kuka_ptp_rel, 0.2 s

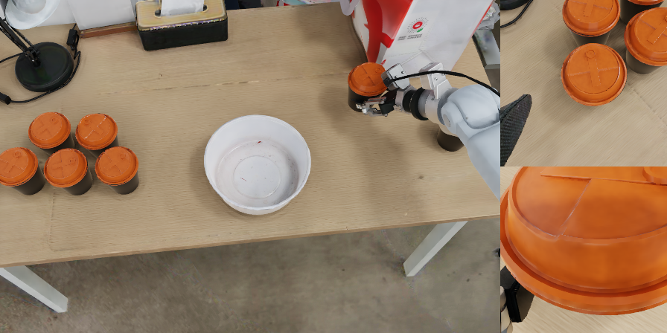R joints 25 46 -73 50 81 -22 -24, 792 -300 77, 66 39 -64, 51 -86 0, 70. L joints -48 -32 92 -39 -64 21 67, 658 530 185, 51 -39 -77, -61 -79 0, 97. Camera 175 54 1004, 44 -6 -89, -13 -99 0

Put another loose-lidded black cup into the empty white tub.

R: PTP_REL {A1 0.12, A2 -0.04, A3 0.00, A4 0.12, A5 0.00, A6 -0.10, A7 0.06}
R: GRIP(66.0)
L: PTP_REL {A1 -0.09, A2 0.12, A3 0.02, A4 -0.19, A5 0.05, A6 0.04, A7 -0.05}
L: GRIP(97.8)
